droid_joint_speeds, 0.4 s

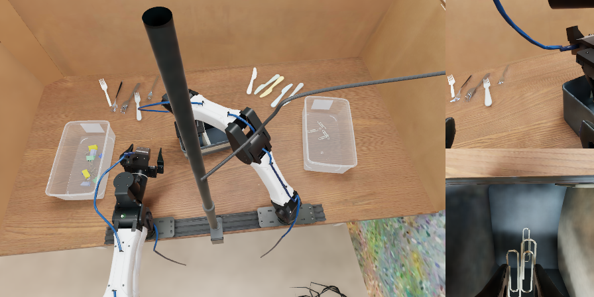R joints 46 127 110 -66 1 36, 332 72 89, 8 6 -100, 16 -99 -5, 20. L joints -4 1 2 -6 4 12, 242 219 182, 98 -14 -12, -17 -97 -19, 93. Camera -188 -23 965, 46 -2 -89, -9 -100 -2

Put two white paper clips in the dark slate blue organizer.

[0.00, 0.02, -0.07, 0.09, 0.00, 0.00, 0.83, 0.00, 0.00, 0.00, 0.00, 0.00, 0.00, 0.00]
